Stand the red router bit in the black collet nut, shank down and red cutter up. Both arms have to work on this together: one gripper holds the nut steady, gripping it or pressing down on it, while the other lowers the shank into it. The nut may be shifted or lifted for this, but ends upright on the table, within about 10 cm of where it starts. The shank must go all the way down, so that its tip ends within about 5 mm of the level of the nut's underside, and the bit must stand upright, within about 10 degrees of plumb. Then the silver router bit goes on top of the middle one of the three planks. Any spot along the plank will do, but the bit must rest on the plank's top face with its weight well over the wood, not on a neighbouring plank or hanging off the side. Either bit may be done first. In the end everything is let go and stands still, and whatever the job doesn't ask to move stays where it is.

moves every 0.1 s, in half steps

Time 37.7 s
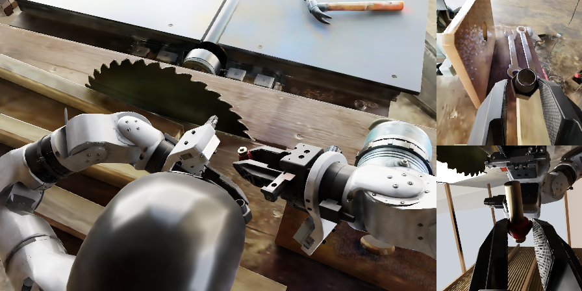C553 R507600320428541556435486426019e566598266 L511626316584532457460484410025e431623324

R493502504 L483448499499522490490
R485512505 L490468501500512494490
R481518506 L495484504e508504504
R478520505 L499494503e505506503
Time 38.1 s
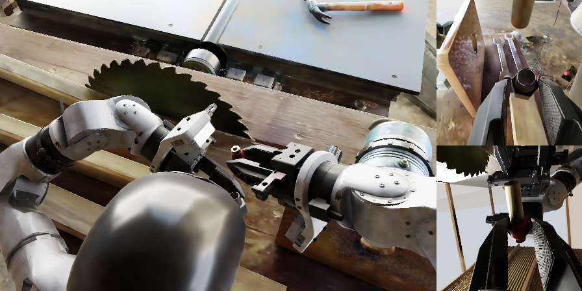C553 R505602321428541556434487426019e565598268 L509620315580529448449486415025e433622325

R482516504 L499496504
R488510502 L498496507
R491510499 L499496504
R493512498 L499496504
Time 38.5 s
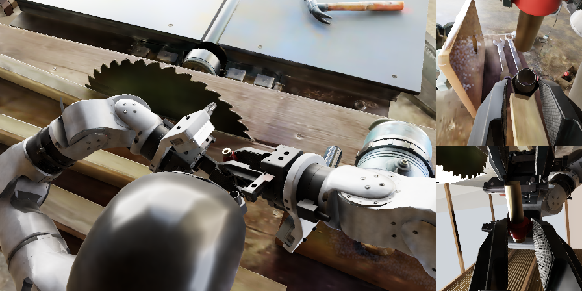C553 R503604322428541556435487426019e565598269 L509620315580528448450486415025e433622325

R491514499
R494512500
R494512500
R496510499
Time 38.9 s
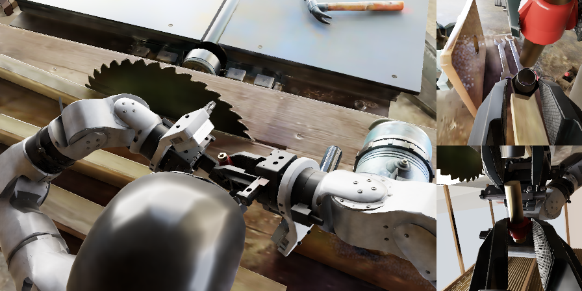C553 R502606321427541556435486425019e566599269 L509620316581528448450486414025e433622325

R498508501
R498504501
hold
hold
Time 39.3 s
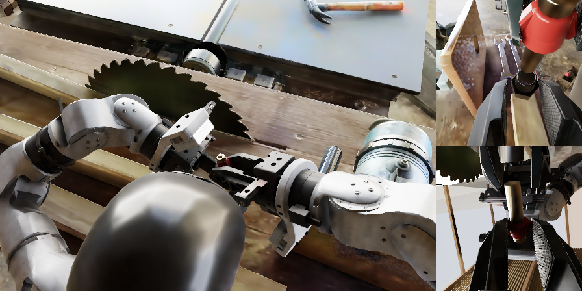C553 R501606321427541556435486425019e566599269 L509620316581528448450486414025e433622325

hold
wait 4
R503502501499504509490
R503506503495508516490
R503510501494506514490
